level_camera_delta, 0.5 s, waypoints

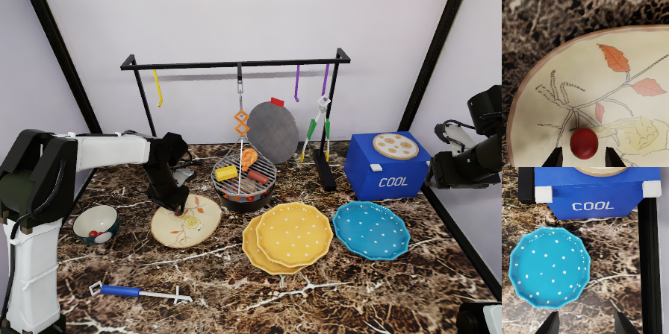R 404 428 450, -1 87 49, 100 1 1, 45. L -228 621 548, 6 99 11, 88 0 -47, 34. Camera 659, -1 65 76, 100 2 0

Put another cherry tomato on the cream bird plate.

R500500500500500500501 L500484500502500499501
